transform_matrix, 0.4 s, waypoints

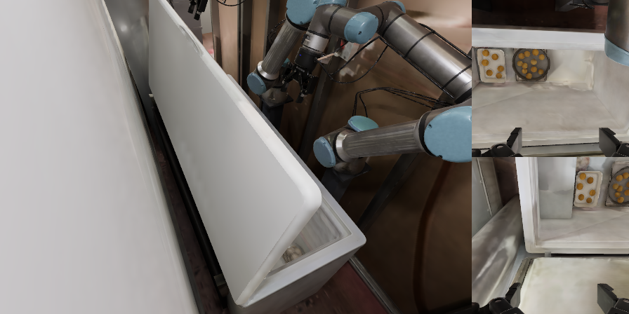R 357 -537 1035, 48 -3 -88, 6 100 0, 88. L 244 116 944, 38 8 -92, 1 100 9, 88. Camera 769 695 1471, -31 -59 -75, -89 46 0
right matrix: -0.878 0.057 0.475 0.357 0.049 0.998 -0.029 -0.537 -0.476 -0.002 -0.879 1.035; gripper: 0.088
left matrix: -0.925 0.008 0.380 0.244 0.042 0.996 0.083 0.116 -0.378 0.093 -0.921 0.944; gripper: 0.088

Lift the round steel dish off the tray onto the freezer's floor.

left matrix: -0.976 -0.033 0.215 0.235 0.014 0.977 0.211 0.080 -0.217 0.209 -0.954 0.749
